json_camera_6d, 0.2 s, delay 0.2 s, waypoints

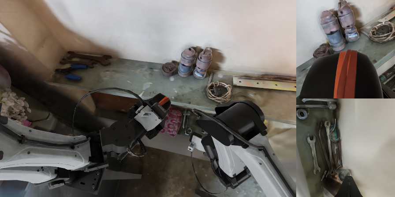R 286 167 720, 19 -35 92, 12 -92 -38, 0. L 34 24 496, 64 -59 50, 72 69 -10, 56. Camera 1013, -11 -45 -89
{"right": {"position": [0.286, 0.167, 0.720], "rotation": [-0.975, -0.178, 0.132, 0.116, -0.919, -0.377], "gripper": 0.000}, "left": {"position": [0.034, 0.024, 0.496], "rotation": [0.289, -0.424, -0.859, 0.716, 0.690, -0.100], "gripper": 0.056}}

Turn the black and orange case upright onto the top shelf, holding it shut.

{"right": {"position": [0.286, 0.167, 0.719], "rotation": [-0.975, -0.174, 0.135, 0.111, -0.917, -0.383], "gripper": 0.000}, "left": {"position": [0.026, 0.005, 0.479], "rotation": [0.477, -0.038, -0.878, 0.444, 0.872, 0.204], "gripper": 0.046}}
